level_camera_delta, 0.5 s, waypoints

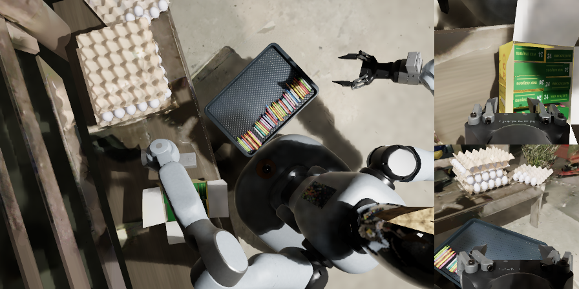R 415 997 310, -80 57 20, 25 2 97, 85. L -142 1125 -88, 5 94 -34, 11 -35 -93, 51. Camera 1242, 0 100 5, 100 0 0

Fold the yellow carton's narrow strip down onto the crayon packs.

R500500500500500500501 L501506483500500500499
